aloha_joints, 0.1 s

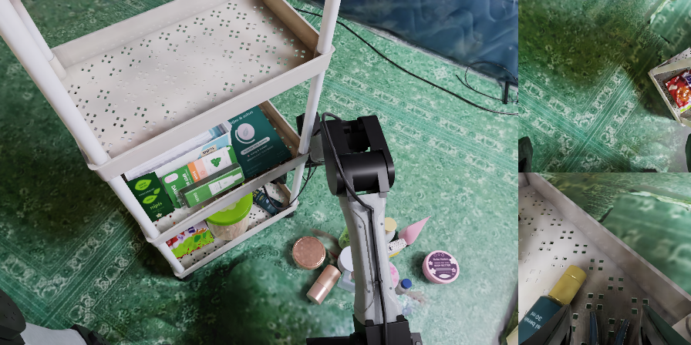R joints 5 153 91 -4 -60 -59, 469 -38 86, 11 88 -46, 99 -16 -6, 43. L joints 41 90 110 -89 18 36, 269 395 489, 46 -1 -89, 2 -100 2, 98. Camera -35 -34 945, 49 -2 -87, -4 -100 0
[0.715, 1.572, 1.916, -1.554, 0.313, 0.636, 1.00, 0.093, 2.677, 1.590, -0.072, -1.048, -1.037, 0.44]

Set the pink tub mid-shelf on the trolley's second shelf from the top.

[0.715, 1.572, 1.916, -1.554, 0.313, 0.636, 1.00, 0.063, 2.600, 1.571, -0.138, -1.076, -1.101, 0.44]
